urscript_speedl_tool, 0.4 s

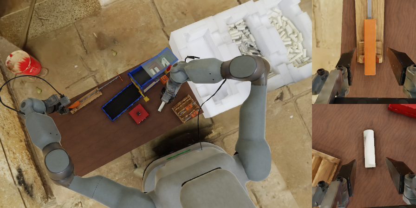R 59 1255 132, -22 90 -39, -89 -2 46, 43. L -517 1238 101, 17 98 11, 56 0 -83, 43. Camera 1493, 0 100 9, 100 0 0

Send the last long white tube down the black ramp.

speedl(in_tool([-0.003, 0.001, 0.013, 0.01, 0.02, 0.05]), a=5) # right
rq_move(144) # right
speedl(in_tool([0.000, 0.000, 0.000, 0.00, 0.00, 0.00]), a=5) # left
rq_move(146) # left
